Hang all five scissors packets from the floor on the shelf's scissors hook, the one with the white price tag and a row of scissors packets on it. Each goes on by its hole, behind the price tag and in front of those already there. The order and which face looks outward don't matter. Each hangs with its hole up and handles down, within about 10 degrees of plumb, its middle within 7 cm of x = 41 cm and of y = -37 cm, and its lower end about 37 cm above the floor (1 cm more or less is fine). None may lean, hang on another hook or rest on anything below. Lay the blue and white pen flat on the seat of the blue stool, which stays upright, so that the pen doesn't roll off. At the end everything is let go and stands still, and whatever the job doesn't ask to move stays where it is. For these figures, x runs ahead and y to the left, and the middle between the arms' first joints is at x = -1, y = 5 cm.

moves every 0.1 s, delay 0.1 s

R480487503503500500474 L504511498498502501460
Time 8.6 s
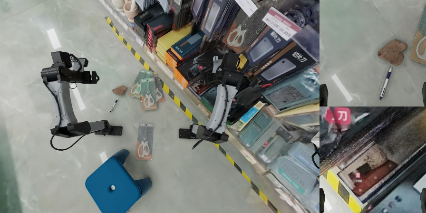C572 R565661343503588548600499495098 L388662349503589545600499494099

R459474505507500499474 L508522496495505501460
R440469505510498499484 L511531494494507501467
R437469501511500499500 L512530494495508502486
R441481497510501497500 L511527493497509503493
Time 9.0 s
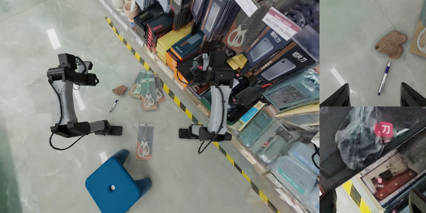C572 R549656345499585552600499504074 L390671347505593537600498491050

R443487497511502495500 L511525492498509503500
R445494499513502494500 L510526491498509503500
R445501503513503494500 L510526491498510503500
R446509509511505496500 L510527490498510503500
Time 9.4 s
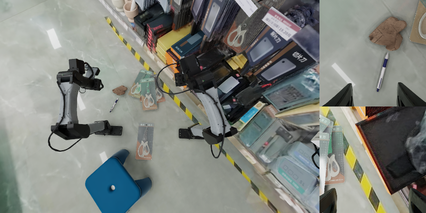C572 R525654343497581558599493515074 L394682344506595529599498484047

R445512515510506497500 L509527489498510503500
R445520520508508499500 L509527488498510503500
R444524521507508501500 L509526487498510503500
R447531522505508502500 L508526487498510503500
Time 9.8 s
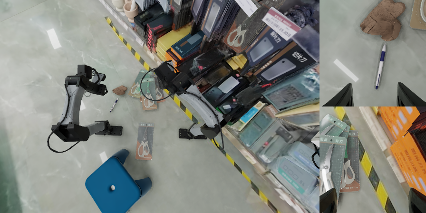C572 R504661345498579562598489517074 L397692339507597523597499476047

R449536522504508503500 L507526486498509503500
R453543522502507502500 L506526486498509503500
R456548522501506502500 L506526486498509503500
R461554521499506502500 L505523489499508502500
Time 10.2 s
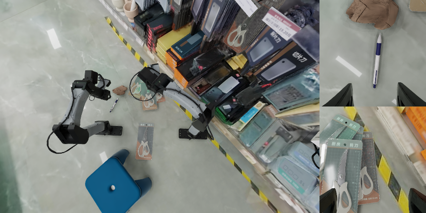C572 R487675350500579561598489514074 L399702334506598517595499469047

R465558520498506502500 L503521492499506502500
R471558517498505502500 L502520494500505502500
R475558513498504502500 L502520494500505502500
R482553508498502502500 L502519496501504501500
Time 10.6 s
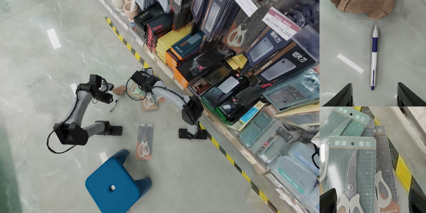C572 R477694356504582557599489509074 L400710331505599513594500465047

R486549505 L501517498502504501500
R490544502 L501517500503503500500
R493542502 L501517501502503500500
R493529502 L501510501502503500500
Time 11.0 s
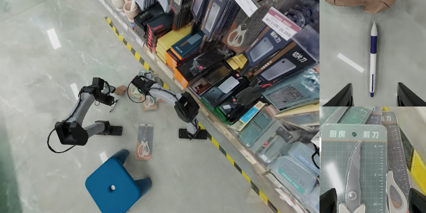C572 R475709357504583556599489508074 L400716330505599513593500464047

R494516501 L501504501502503500500
R494506501
R497504500 L501502498
R499505498 L501502496
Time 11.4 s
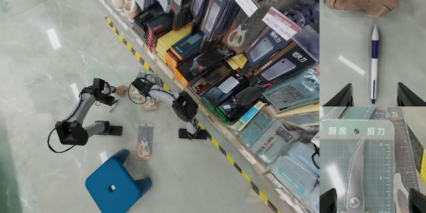C572 R474714358503582557599491508074 L400718332505599515593501463047

R500506497 L501502496
R500506497 L501502495
R500506497 L501501495
R501506497 L501501495
R501506497 L501501495
R500506497 L501501495
R501506497 L501501495
R501506497 L501501496
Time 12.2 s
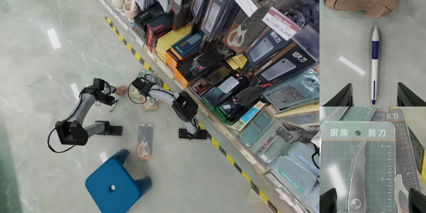C572 R473714358502582557599492508074 L400718332505599515593501463047

R501506497 L501501496
R500506497 L501500497
R501506497 L500500497
R501506497 L500499498
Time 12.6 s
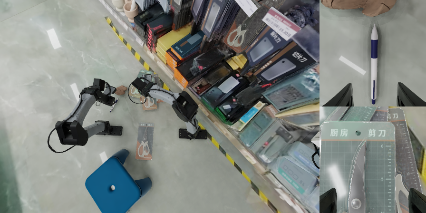C572 R473714358502582557599492508074 L400718331505599515592501462047

R501506497 L501499498
R501506497 L501499498
R500506497 L500499498
R500505497 L500499498
R500504498 L500499497
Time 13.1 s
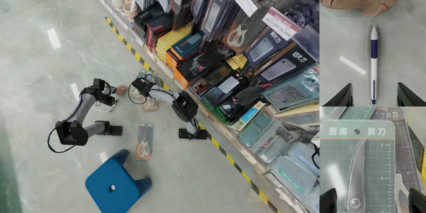C572 R473714358502582557599492508074 L400718331505599515592501461047

R500504498 L500499498
R500504499 L500499498
R500504499 L500500498
R500504499 L500500498
R500503499 L500500497
R500503499 L500500498
R500503499 L500500498
R500502499 L500500498
R500502499 L500500498
R500502499 L500500498
R500502499 L501500498
L500500498
L500500498
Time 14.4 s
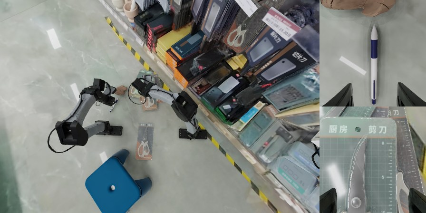C572 R473715358503583556599491508074 L400718331505599515592501461047

L501500498
L500500498
L500500498
R496506498501501501500 L500510497
R491512497 L501520497
R491511497 L501517499
R493511500502501501500 L501516505
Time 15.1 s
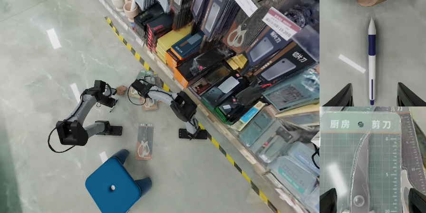C572 R472718356503583556599491508074 L400722329505599512592500461047

R495508502503502502500 L501515509503501500500
R496508504504502502500 L501518506
R497505504504502502500 L501514505
R498504504503502501500 L501511506
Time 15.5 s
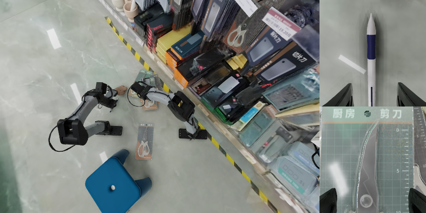C572 R470722355502583556599492508074 L400727329505599513592500461047

R499502505503502501500 L501511507
R500503506503501500500 L501512505
R501504505503501500500 L501512504
R501505505503501500500 L501511504
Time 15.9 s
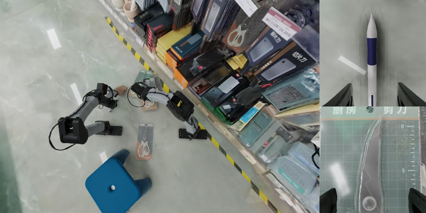C572 R469724355501583556600493507074 L400730329505599514592501461047

R502504505503501500500 L501511504
R501502505503501500500 L501510504
R501500505503501499500 L501507504
R502499505 L501504504
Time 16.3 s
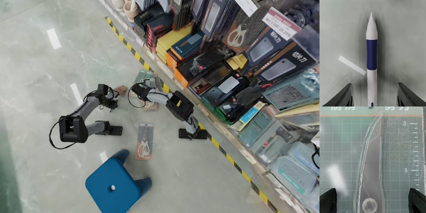C572 R469726355501583556600494507074 L400732329505599514592501461047

R502499505 L501503503
R502499504 L501503502
R502499504 L501503501
R502499504 L501503501
R502499504 L501503501
R502499504 L500503501
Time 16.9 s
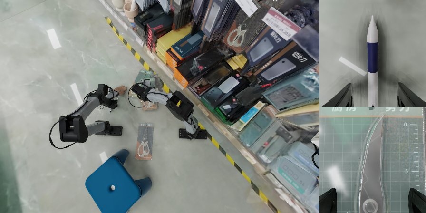C572 R469726356501582557600494507074 L400732330505599515592501461047

R502499504 L500503501
R501499503 L500503501
R501499502 L500503501
L500503501
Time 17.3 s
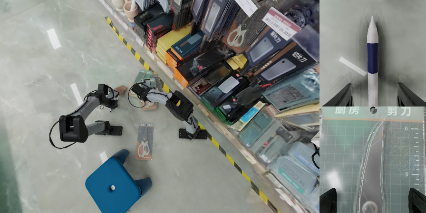C572 R469726356502582558600493506074 L400733330505599515592501460047

L500503501
L500503501
L500502500
L500502500
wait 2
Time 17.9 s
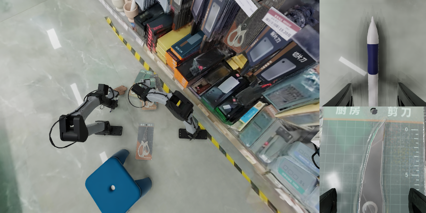C572 R470726356502581558600493506074 L400733330505599515592501460047

hold
hold
hold
hold
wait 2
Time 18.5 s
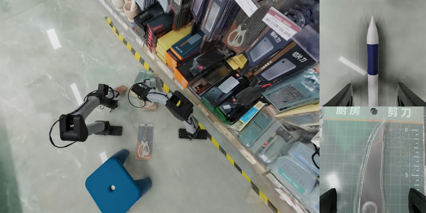C572 R470726356502581558600493506074 L400733330505599514592501460047

R500499500500500500460 L500500500500501500460
R500499500500500500460 L500500500500501500460
R500499500500500500460 L500500500500500500476
R499499500499500501460 L500500500500500500492
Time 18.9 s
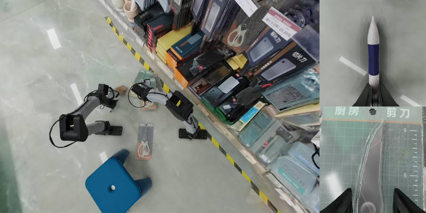C572 R470726356503581558600493506043 L400733330505599514592501460009

R499499500499500501460 L500500500500500500493
R499499499499500501460 L500500500500500500493
R499487497 L502480501
R500475495 L504460502500502500493
R508453488502499501490 L509440504501504500493
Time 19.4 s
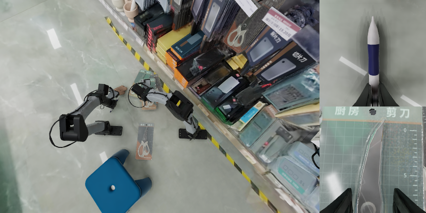C572 R470726356503581558600492506043 L400732330505599514591501459009

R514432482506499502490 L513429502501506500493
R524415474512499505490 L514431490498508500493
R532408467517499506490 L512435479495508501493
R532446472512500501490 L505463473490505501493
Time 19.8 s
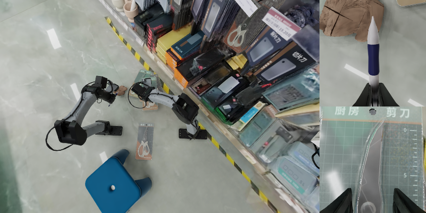C572 R474712351502579562599492507043 L405712336507598519588503452009

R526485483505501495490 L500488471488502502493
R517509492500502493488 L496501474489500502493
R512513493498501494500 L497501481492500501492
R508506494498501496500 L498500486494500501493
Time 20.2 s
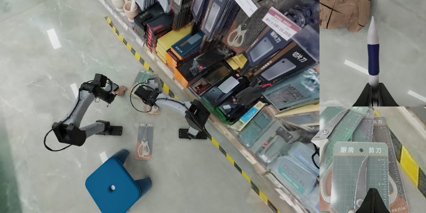C572 R480703347502574568599491507000 L406707332507599514586501449009

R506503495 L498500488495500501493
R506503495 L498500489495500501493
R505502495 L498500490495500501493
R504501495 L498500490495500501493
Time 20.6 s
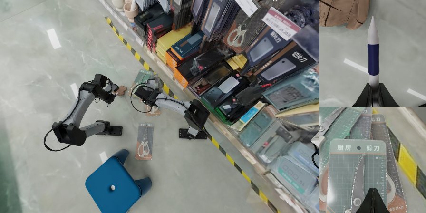C572 R480703347503574567599490507000 L406707331507599513586501449009

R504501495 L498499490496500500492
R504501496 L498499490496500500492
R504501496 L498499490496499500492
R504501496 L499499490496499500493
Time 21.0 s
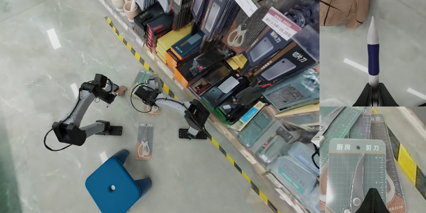C572 R480703347503574567599489507000 L406707331506599512586501449009

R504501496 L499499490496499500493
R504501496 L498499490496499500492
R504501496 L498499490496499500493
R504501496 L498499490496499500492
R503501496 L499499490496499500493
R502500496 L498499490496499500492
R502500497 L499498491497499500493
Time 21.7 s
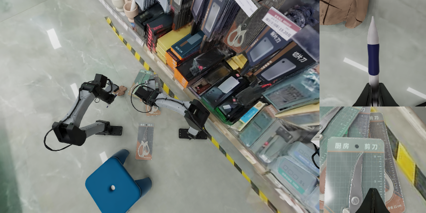C572 R481704346504574567599488506000 L406707330506599511586500449009

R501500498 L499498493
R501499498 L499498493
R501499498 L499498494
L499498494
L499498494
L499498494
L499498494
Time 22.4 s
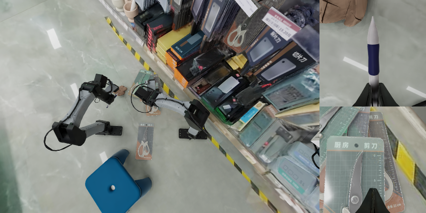C572 R481704346505574567599488506000 L406707330506599510586500449009

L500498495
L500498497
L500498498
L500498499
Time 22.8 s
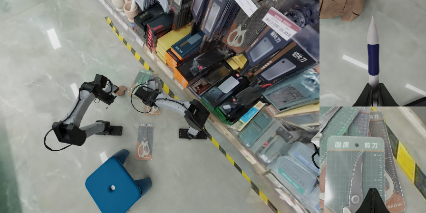C572 R481704346505575567599488506000 L406707328506599508586499449009

L501498500
L501498500
L501498500
L500498500
L500498500
L500498500
L501498500
L501498500
R500498500501500501540 L501498500
R500498500501500501540 L501498500
R500498500501500501540 L500498500
R499498501500500501535 L500498500
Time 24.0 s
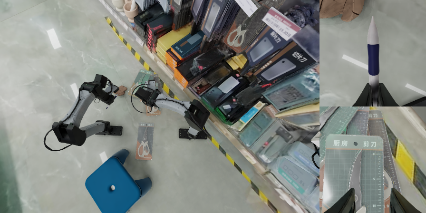C572 R482704345505575566599488506040 L406707328506599508586499449009

R499498501500500501528 L500498500
R499498501500500501512 L501498500
R499498501 L501498500
R499498501 L501498500
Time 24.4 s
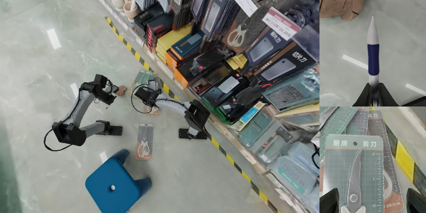C572 R482704345505575566599488506070 L406707328506599508586499449009

R499498501 L501498501
R494513501498500504500 L501498501
R490527500496500507500
R488534500495499508500
R484538502494499509500
R482537504495499509500
R482538504495499508500
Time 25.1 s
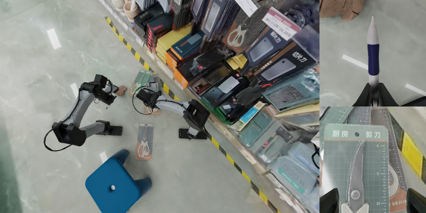C572 R481711344501576564599492507070 L406707328506599508586499449009

R486535504495500506500
R488530505496500505500
R490526505497500505500
R492525505497500504500
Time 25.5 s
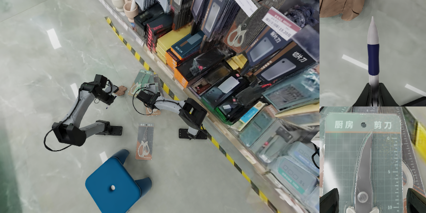C572 R478717344498578563600496507070 L406707328506599508586499449009

R493525504497500503500
R493525504498500502500
R494525503
R495525503
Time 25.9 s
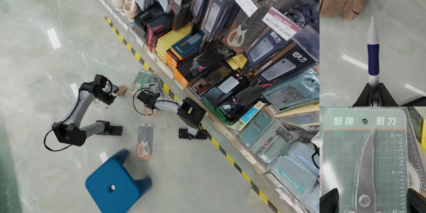C572 R478721345497578563600498507070 L406707328506599508586499449009

R495521503
R495518503
R495516503
R496516503497500501500
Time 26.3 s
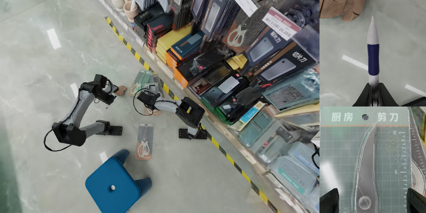C572 R478723345497578563600498507070 L406707328506599509586499449009

R497516502497500501500
R497516502497500501500
R497516502497500501500
R497516502497500501500
R497516502497500501500
R498514501
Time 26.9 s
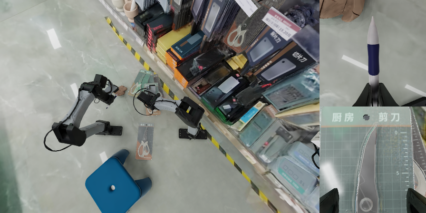C572 R477724345497578562600498507070 L406707328506599509586499449009

R498509500
R497503500
R497500501
hold
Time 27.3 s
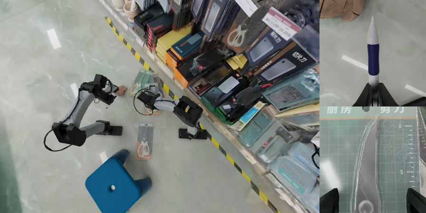C572 R477726345497579561600499507070 L406707328506599509586499449009

hold
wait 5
R499500501500500500460
R499500501500500500460
R500500500500500499460
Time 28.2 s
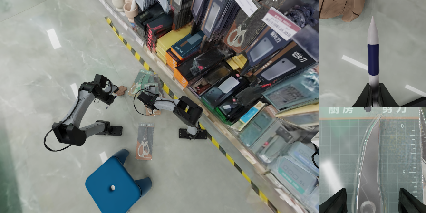C572 R477727345496579561600499507048 L406707328506599509586499449009

R500500500500500499460
R500500500500500499460
R500500500500499499460
R501489498
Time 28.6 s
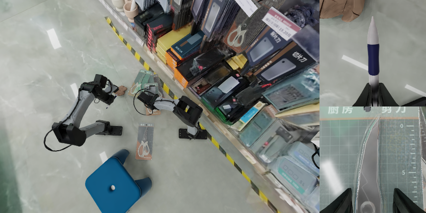C572 R477727345496579561600500507043 L406707328506599509586499449009

R502478497
R509456490502500499490
R513434485506500500490
R521417480512500502490
R524408479518500504490
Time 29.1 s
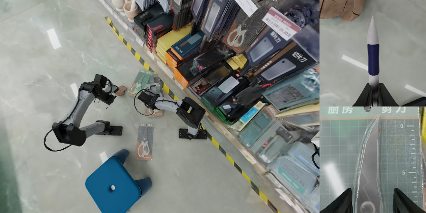C572 R480721342498580560600497507043 L406707328506599509586499449009

R524441484514501500490
R526480489508502493490
R523505494503503490490
R518507495501502491490
